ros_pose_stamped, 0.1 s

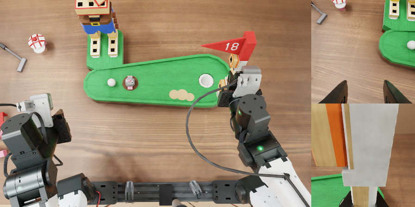R 319 -193 211, 95 0 -32, -1 -100 -3, 16. L 207 299 218, 73 13 -67, 17 -99 -1, 38. Camera 32 22 907, 28 1 -96, -1 -100 -1
right_pose: {position: {x: 0.3192, y: -0.1934, z: 0.2112}, orientation: {x: -0.813, y: 0.012, z: -0.583, w: 0.007}}
right_gripper: {position: 0.0157}
left_pose: {position: {x: 0.2072, y: 0.2995, z: 0.2183}, orientation: {x: -0.912, y: -0.076, z: -0.401, w: 0.039}}
left_gripper: {position: 0.0382}

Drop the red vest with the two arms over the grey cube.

right_pose: {position: {x: 0.3411, y: -0.1782, z: 0.2058}, orientation: {x: -0.787, y: 0.021, z: -0.617, w: -0.011}}
right_gripper: {position: 0.0000}
left_pose: {position: {x: 0.2072, y: 0.2995, z: 0.2181}, orientation: {x: -0.912, y: -0.076, z: -0.401, w: 0.039}}
left_gripper: {position: 0.0383}
